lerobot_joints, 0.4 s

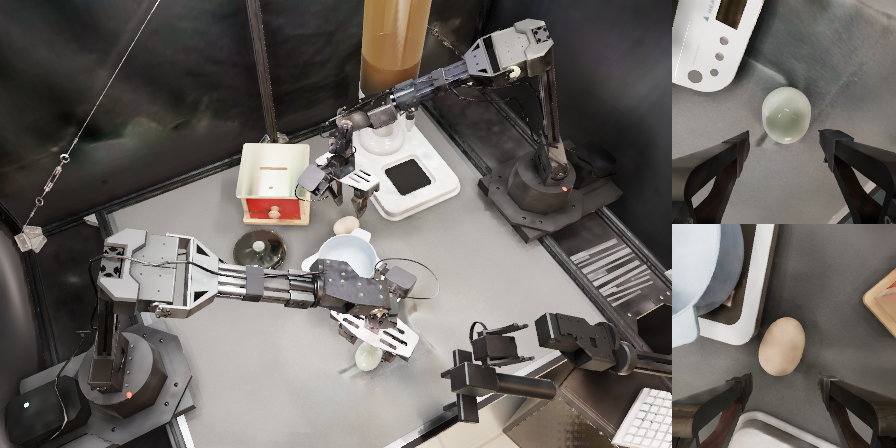R joints -26 23 5 15 65 -50, 141 -60 63, -25 7 -97, 92 32 -22, 52. L joints -22 22 4 3 65 -54, -155 60 75, 2 -2 -100, -85 -53 0, 51. Camera -411 264 977, 48 -26 -84, -46 -89 1
{"right_j1.pos": -25.7, "right_j2.pos": 22.5, "right_j3.pos": 5.1, "right_j4.pos": 14.6, "right_j5.pos": 65.4, "right_j6.pos": -50.0, "right_grip.pos": 100, "left_j1.pos": -22.0, "left_j2.pos": 21.8, "left_j3.pos": 4.1, "left_j4.pos": 3.0, "left_j5.pos": 65.4, "left_j6.pos": -53.7, "left_grip.pos": 99}

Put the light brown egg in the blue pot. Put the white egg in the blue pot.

{"right_j1.pos": -25.4, "right_j2.pos": 22.9, "right_j3.pos": 4.3, "right_j4.pos": 15.0, "right_j5.pos": 65.2, "right_j6.pos": -50.3, "right_grip.pos": 100, "left_j1.pos": -22.0, "left_j2.pos": 21.8, "left_j3.pos": 4.1, "left_j4.pos": 3.0, "left_j5.pos": 65.4, "left_j6.pos": -53.7, "left_grip.pos": 100}
